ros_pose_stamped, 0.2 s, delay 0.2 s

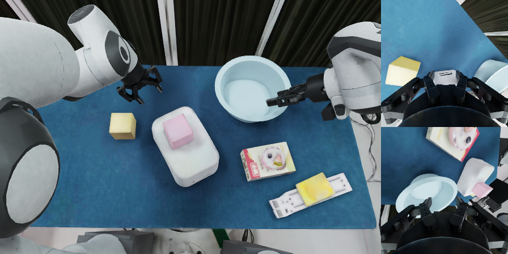R 501 -228 169, 10 65 -75, -66 61 43, 66. L 504 168 116, -6 -34 -94, 56 -79 25, 60. Camera 114 2 849, 37 3 -93, 9 -100 1
right_pose: {position: {x: 0.5008, y: -0.2276, z: 0.1687}, orientation: {x: -0.317, y: 0.881, z: 0.307, w: 0.169}}
right_gripper: {position: 0.0661}
left_pose: {position: {x: 0.5041, y: 0.1679, z: 0.1157}, orientation: {x: 0.943, y: 0.284, z: -0.081, w: 0.156}}
left_gripper: {position: 0.0597}

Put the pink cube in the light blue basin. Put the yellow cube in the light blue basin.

right_pose: {position: {x: 0.4401, y: -0.1077, z: 0.1936}, orientation: {x: -0.302, y: 0.934, z: 0.168, w: 0.087}}
right_gripper: {position: 0.0846}
left_pose: {position: {x: 0.4198, y: 0.2582, z: 0.1237}, orientation: {x: 0.998, y: 0.056, z: 0.000, w: 0.002}}
left_gripper: {position: 0.0850}
